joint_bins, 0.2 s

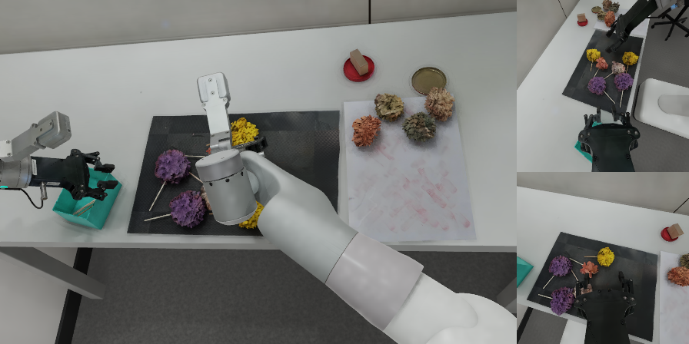R joints 57 19 -66 -85 97 39 -57, 571 27 101, 64 21 -74, 31 -95 0, 70. L joints -88 62 104 -79 -53 14 -50, 504 257 120, 30 -59 -75, -92 -39 -6, 27. Camera 155 -205 853, 43 22 -88, 10 -98 -19

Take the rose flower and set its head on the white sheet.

128 114 123 135 123 123 126 255 134 126 126 132 125 109 128 100
